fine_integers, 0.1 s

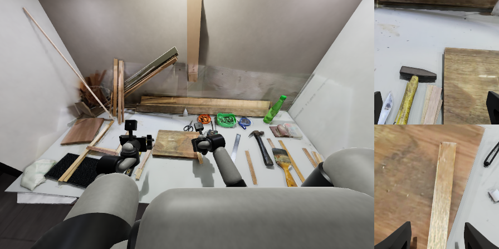R 485 -1 80, 56 16 -81, 26 -97 0, 43. L 448 285 191, 87 -1 -49, 0 -100 0, 89. Base. Camera 65 62 672, 70 0 -72, 0 -100 0
48500,-69,8030,-28862,-3788,-9331,4278,44759,28536,19129,27097,-14,15775,8884,0,0,0

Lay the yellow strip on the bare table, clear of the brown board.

48463,265,7357,-28903,-3825,-9135,4360,44761,28526,19109,27093,-25,15768,8884,-10,16,-3
